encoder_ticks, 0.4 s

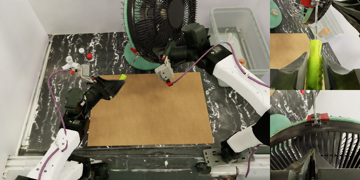R joints 27 84 79 -28 -35 -106, 363 -43 300, 36 82 -45, 24 38 89, 0. L joints -19 53 27 28 26 -47, 276 109 251, 71 -70 3, -51 -49 71, 23. Camera -171 63 942, 50 -1 -86, -11 -99 -5
2354,3001,2950,1729,1650,844,0,1832,2649,2353,2369,2346,1516,23

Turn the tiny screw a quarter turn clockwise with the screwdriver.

2354,3001,2950,1729,1650,844,0,1786,2613,2371,2303,2262,1659,0
